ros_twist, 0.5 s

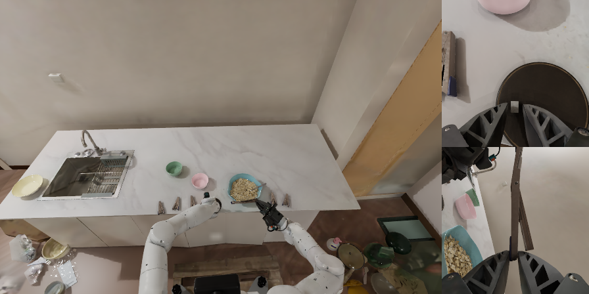R 538 -250 153, 72 67 17, 8 -33 94, 7. L 604 38 24, 51 7 -86, 15 -99 0, 16. Camera -65 -10 1250, 69 -4 -72, -8 -100 -2

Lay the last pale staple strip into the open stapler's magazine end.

right_twist: {linear: {x: 0.000, y: 0.000, z: 0.000}, angular: {x: 0.00, y: 0.00, z: 0.00}}
right_gripper: {position: 0.000}
left_twist: {linear: {x: 0.003, y: 0.001, z: -0.014}, angular: {x: 0.00, y: 0.00, z: 0.00}}
left_gripper: {position: 0.014}
